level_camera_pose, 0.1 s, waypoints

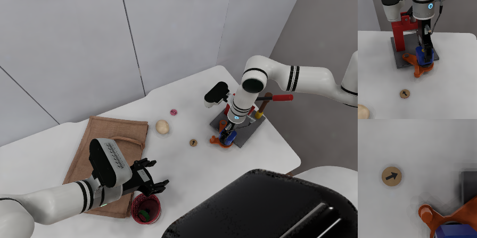R 187 701 345, 0 100 0, 67 0 74, 51. L -59 544 151, 58 71 40, 56 0 -83, 58. Camera 776, 0 86 51, 100 0 0
R547675336500600500567500574051 L485636288558571540556500417058

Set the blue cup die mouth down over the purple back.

R547677336500600500567500574040 L485636288558572539557500418059
